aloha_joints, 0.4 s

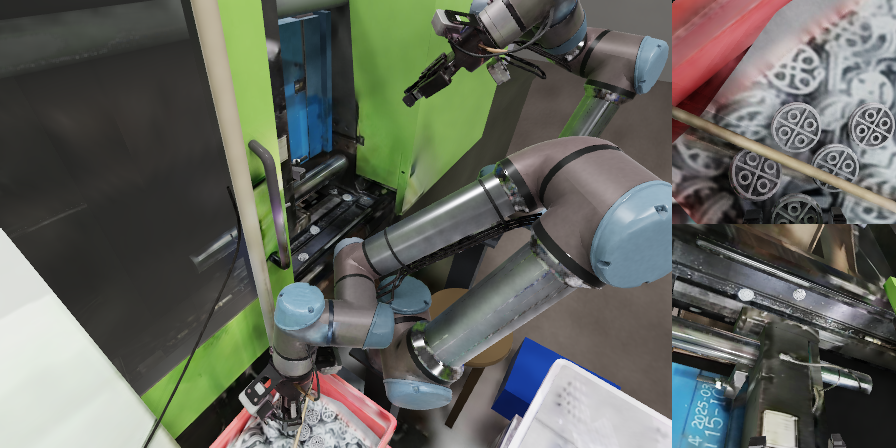R joints 160 -111 93 -106 -121 38, 146 103 519, 65 28 -71, -40 92 0, 38. L joints 129 -119 155 -135 -80 -11, 80 602 31, 1 23 -97, -79 60 13, 39. Camera -177 767 780, 47 -60 -64, -79 -62 0
[2.257, -2.073, 2.705, -2.353, -1.401, -0.190, 0.45, 2.800, -1.933, 1.620, -1.848, -2.104, 0.663, 0.43]

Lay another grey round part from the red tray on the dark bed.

[2.258, -2.066, 2.709, -2.364, -1.402, -0.190, 0.45, 2.800, -1.933, 1.620, -1.848, -2.104, 0.663, 0.43]
